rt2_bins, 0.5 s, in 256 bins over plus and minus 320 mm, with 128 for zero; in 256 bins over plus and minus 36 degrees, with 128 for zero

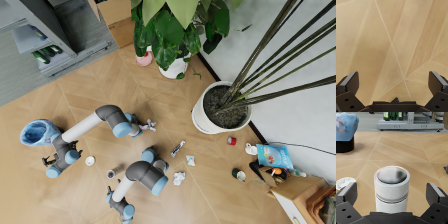R -343 -240 247, -4 97 -25, 100 5 0, 85. L -421 170 327, 21 49 -84, 31 78 54, 85. Camera 222 -190 1437, 12 19 -97, 85 -53 0

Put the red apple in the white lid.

0 128 128 128 128 128 128 0 128 128 128 129 127 128 1
